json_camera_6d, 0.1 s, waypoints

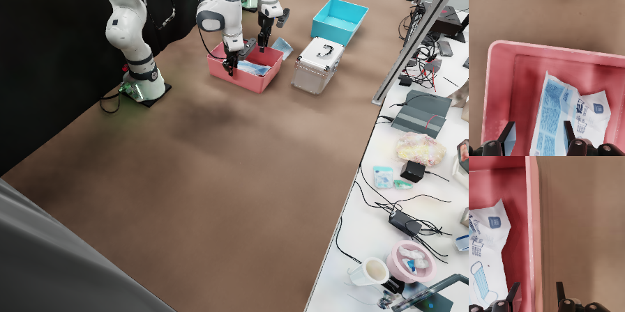R -6 -415 1234, 3 51 86, -51 75 -42, 39. L 145 -537 1251, 1 61 79, -38 74 -56, 52. Camera 867, 1 -57 -82
{"right": {"position": [-0.006, -0.415, 1.234], "rotation": [0.858, 0.429, -0.281, -0.512, 0.749, -0.421], "gripper": 0.039}, "left": {"position": [0.145, -0.537, 1.251], "rotation": [0.925, 0.294, -0.239, -0.379, 0.736, -0.561], "gripper": 0.052}}

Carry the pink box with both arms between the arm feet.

{"right": {"position": [-0.007, -0.416, 1.233], "rotation": [0.858, 0.429, -0.281, -0.512, 0.749, -0.421], "gripper": 0.039}, "left": {"position": [0.123, -0.606, 1.307], "rotation": [0.893, 0.373, -0.252, -0.448, 0.691, -0.567], "gripper": 0.053}}
